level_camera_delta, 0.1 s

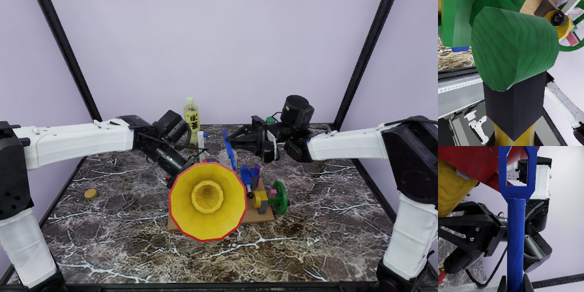R 24 373 449, -94 -4 -34, -4 -97 23, 13. L -40 474 371, 73 58 -36, 66 -49 57, 29. Camera 653, -1 65 76, 100 1 0

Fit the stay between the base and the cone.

R483505508501503501488 L501498501498500499487
